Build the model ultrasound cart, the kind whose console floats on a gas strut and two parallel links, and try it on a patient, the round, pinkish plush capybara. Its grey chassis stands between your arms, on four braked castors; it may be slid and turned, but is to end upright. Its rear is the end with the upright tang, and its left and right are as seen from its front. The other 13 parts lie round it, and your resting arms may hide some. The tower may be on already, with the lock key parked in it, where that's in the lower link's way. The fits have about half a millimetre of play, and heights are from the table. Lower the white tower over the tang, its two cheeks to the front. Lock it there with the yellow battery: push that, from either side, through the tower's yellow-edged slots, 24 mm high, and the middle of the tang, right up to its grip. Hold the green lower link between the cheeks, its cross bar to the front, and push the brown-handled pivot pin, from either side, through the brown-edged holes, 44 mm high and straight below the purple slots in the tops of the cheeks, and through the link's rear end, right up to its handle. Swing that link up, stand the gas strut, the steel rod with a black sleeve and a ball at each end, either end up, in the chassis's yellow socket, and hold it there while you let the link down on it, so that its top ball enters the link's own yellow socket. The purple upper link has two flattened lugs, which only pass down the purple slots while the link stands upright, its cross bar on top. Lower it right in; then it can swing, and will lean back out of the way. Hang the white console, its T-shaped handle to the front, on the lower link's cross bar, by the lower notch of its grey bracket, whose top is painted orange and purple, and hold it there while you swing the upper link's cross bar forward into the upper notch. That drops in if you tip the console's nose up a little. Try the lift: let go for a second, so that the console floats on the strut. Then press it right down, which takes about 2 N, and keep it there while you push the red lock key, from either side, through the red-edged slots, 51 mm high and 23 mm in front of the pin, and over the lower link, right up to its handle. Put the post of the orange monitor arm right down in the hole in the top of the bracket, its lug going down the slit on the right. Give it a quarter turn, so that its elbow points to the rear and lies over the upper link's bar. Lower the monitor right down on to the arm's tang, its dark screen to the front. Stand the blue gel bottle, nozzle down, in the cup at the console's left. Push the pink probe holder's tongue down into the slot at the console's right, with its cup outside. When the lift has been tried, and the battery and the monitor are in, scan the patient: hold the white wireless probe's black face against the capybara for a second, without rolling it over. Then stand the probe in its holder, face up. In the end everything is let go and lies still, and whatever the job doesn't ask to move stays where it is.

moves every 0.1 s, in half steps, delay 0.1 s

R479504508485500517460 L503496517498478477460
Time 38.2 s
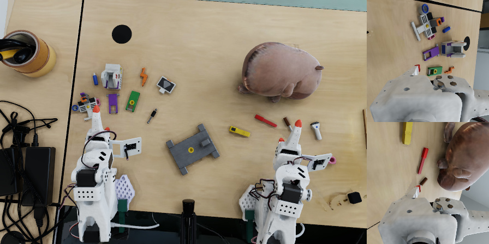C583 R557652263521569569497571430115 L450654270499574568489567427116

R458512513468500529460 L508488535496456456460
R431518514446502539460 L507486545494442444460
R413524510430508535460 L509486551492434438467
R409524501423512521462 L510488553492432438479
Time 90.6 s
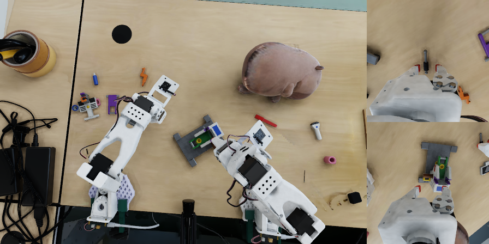C583 R516641254489598515559519422038 L475666278500600502584502446026

R454518509491512500500 L496506500
R451522510490510498500 L496506500
R465512508496508500500 L496504498
R476516504497504501500 L496504498
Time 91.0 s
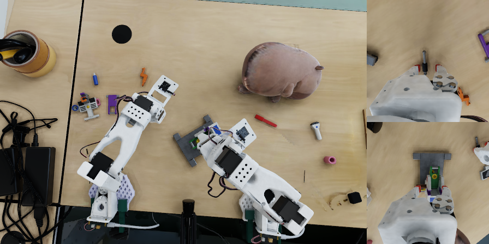C583 R509644255492599510553513416038 L475666278500600503584502446026

R480520504497504501500 L496506498
R484522501 L496506498
R487516500498502499500 L496504498
R488514501 L496502498
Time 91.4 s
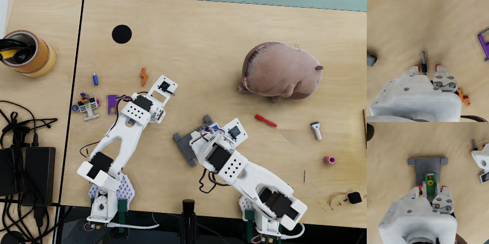C583 R506647256492599510551512415038 L475666278500600502584502446026

R488514501498502499500 L496504498
R487514500 L496504498
R487514500500502500500 L496504500
R491510500 L496504500
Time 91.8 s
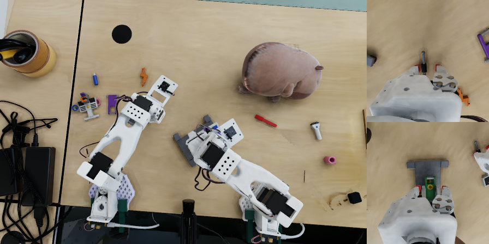C583 R504650256493599508549511414038 L475666278500600503584502446026

R494504499 L498502499497500501481
R496502500 L498502499497500501481
R496502500 L502504496497502501488
R496504500
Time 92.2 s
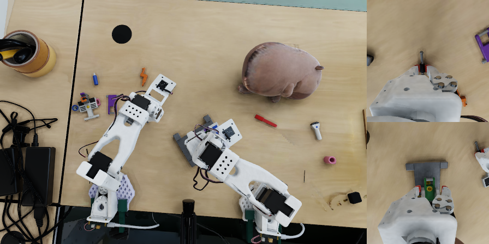C583 R504650256493599508549511414038 L474667279500600503585502447009

R496504500
hold
hold
hold
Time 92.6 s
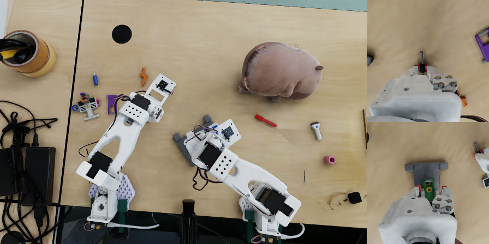C583 R504651256492599509549511414038 L474667279500600503585502447008

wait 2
R500512500 L506472501515502492500
R500526500 L512446503530504483500
R501532498 L519446507559504464500
R501532498 L528454516585504447500
R502516505 L525462508587504444500
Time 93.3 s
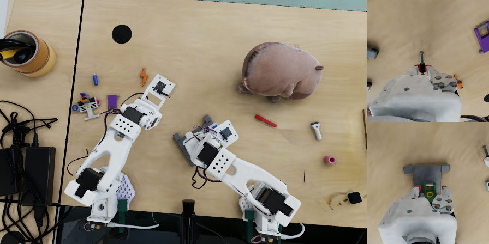C583 R503657256492599509549512414038 L476660280519592535584504446008

R501502512 L525460508589504438500
R498496513 L524462505584506440500
R498496510 L521472501571506448500
R499496506 L514478498546504464500
